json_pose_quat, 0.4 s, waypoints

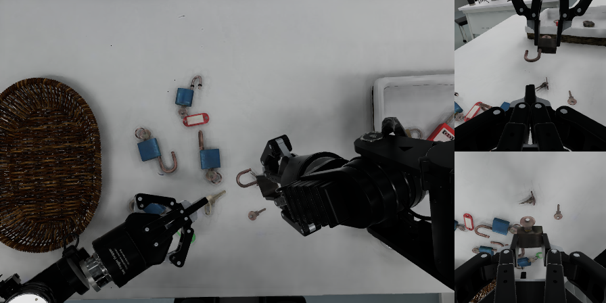R 328 -47 119, 2 32 -95, -93 -35 -14, 31. L 300 61 106, 53 -79 -32, -85 -50 -18, 0. Camera 311 5 703, 12 2 -99, 1 -100 -2
{"right": {"position": [0.328, -0.047, 0.119], "rotation": [0.140, -0.818, 0.551, 0.082], "gripper": 0.031}, "left": {"position": [0.300, 0.061, 0.106], "rotation": [0.225, 0.679, -0.445, 0.539], "gripper": 0.000}}

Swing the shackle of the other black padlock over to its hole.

{"right": {"position": [0.313, -0.037, 0.123], "rotation": [0.151, -0.854, 0.489, 0.087], "gripper": 0.000}, "left": {"position": [0.309, 0.047, 0.104], "rotation": [0.228, 0.675, -0.448, 0.540]}}
